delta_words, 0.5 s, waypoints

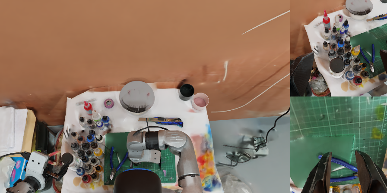R -30 1060 170, 0 100 -3, -8 -3 -100, 28. L -284 843 141, 33 59 74, 92 -3 -38, 82. Camera 1121, 0 92 39, 100 0 0

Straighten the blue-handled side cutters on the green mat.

R left 42 up 2 near 8 tipaway 1 ccw 37 tipleft 1 open 1
